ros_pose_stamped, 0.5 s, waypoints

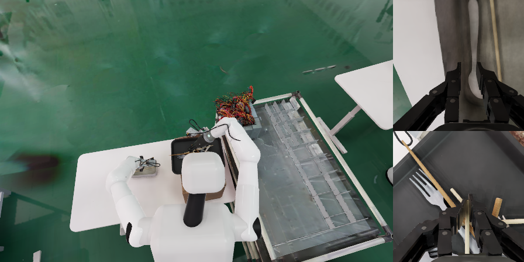R 524 20 324, 9 52 -85, 80 -55 -25, 3. L 551 395 45, 37 9 -93, -93 0 -37, 20. Camera -107 -27 1581, 52 0 -85, -3 -100 -2
right_pose: {position: {x: 0.5245, y: 0.0197, z: 0.3241}, orientation: {x: -0.865, y: -0.420, z: -0.161, w: 0.223}}
right_gripper: {position: 0.0033}
left_pose: {position: {x: 0.5511, y: 0.3947, z: 0.0455}, orientation: {x: -0.700, y: 0.688, z: -0.102, w: 0.162}}
left_gripper: {position: 0.0196}

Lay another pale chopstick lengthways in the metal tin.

right_pose: {position: {x: 0.5238, y: 0.0101, z: 0.3606}, orientation: {x: -0.865, y: -0.419, z: -0.161, w: 0.224}}
right_gripper: {position: 0.0000}
left_pose: {position: {x: 0.5484, y: 0.3847, z: 0.1277}, orientation: {x: -0.779, y: 0.612, z: -0.104, w: 0.089}}
left_gripper: {position: 0.0199}
